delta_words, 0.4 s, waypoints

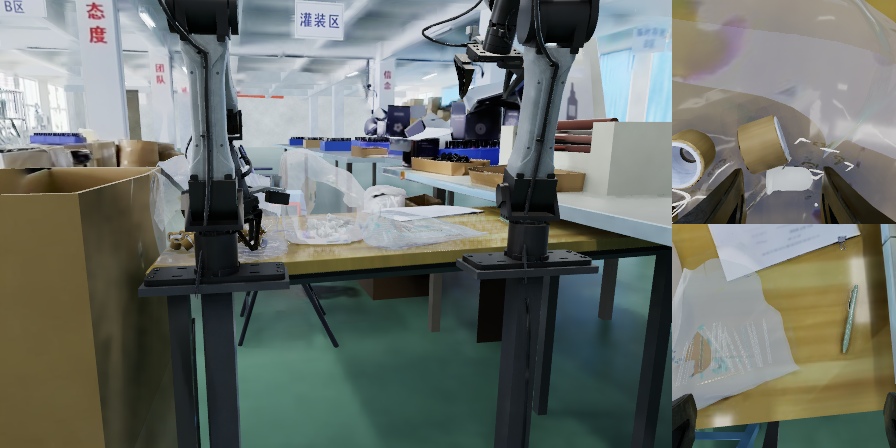R 317 -91 1028, -8 88 47, 98 -1 17, 98. L -170 207 896, 27 96 8, 39 -3 -92, 41. Camera 220, 0 19 98, 100 0 0

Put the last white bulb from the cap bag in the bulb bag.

R tipaway 0 open 1 L left 1 down 3 ccw 1 close 3
